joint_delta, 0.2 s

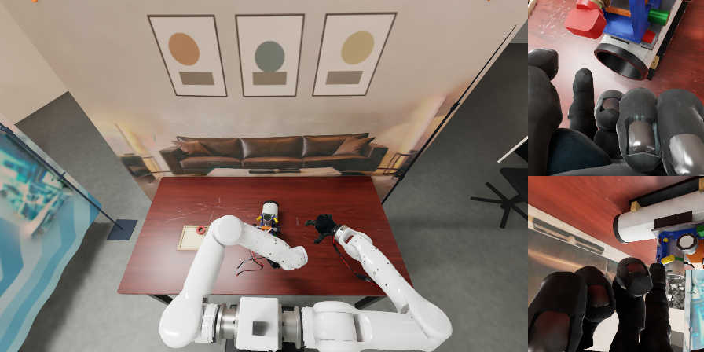R joints -89 -8 69 -110 -29 -18 -9, 413 -246 248, -13 39 -91, -94 -34 -1, 73, tips -77 -109 163, -51 -199 171, -30 -151 102, -14 -149 95, -2 -130 70. L joints -9 -104 32 -92 21 -53 -60, 337 -3 185, 55 80 -22, 2 -27 -96, 22, tips -23 140 199, -8 160 188, -1 133 118, 2 131 100, 14 126 83. Camera -71 -30 1282, 63 4 -77, 4 -100 -2

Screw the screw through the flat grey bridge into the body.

R500500500500500500500502t501499500i501501500l500500500 L479494485533417478511503t501500500i500499500r500500500l500500500
